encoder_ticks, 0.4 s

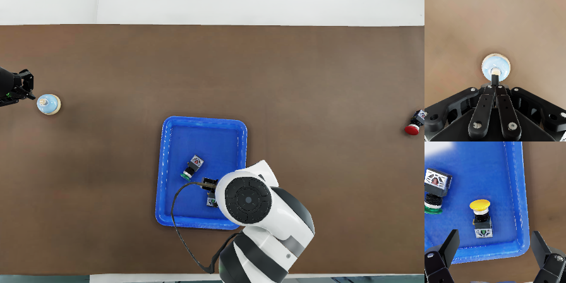R joints -37 8 79 -124 -8 126 64, 401 -46 112, 0 4 -100, -26 -97 -3, 87. L joints 0 25 5 -93 -2 119 -32, 668 518 94, -1 0 -100, 68 -73 -1, 1. Camera 446 5 866, 11 -1 -99, -1 -100 1
1627,2144,2950,633,1955,3484,2778,87,2044,2329,2105,987,2022,3406,1680,1

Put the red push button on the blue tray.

1595,1937,2865,564,2179,3484,2561,87,2044,2329,2105,987,2022,3406,1680,0
